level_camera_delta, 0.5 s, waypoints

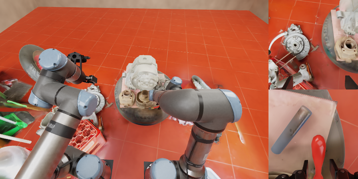R 208 942 602, -27 96 -5, 19 0 -98, 40. L -267 535 497, 1 88 48, 100 1 -3, 87. Camera 1183, 0 77 64, 100 0 0

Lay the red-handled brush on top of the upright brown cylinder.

R500500500500500499460
